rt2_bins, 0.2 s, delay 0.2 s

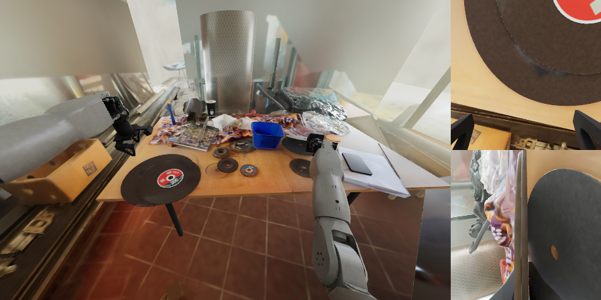R 873 -438 75, 89 -30 -36, -34 11 -93, 8. L 703 479 159, 17 3 -99, -97 -17 -17, 90. Base. Camera 154 58 532, 81 1 -58, 0 -100 -1

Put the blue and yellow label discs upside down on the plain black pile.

0 128 129 124 129 135 129 137 128 128 128 128 128 128 3 128 128 128
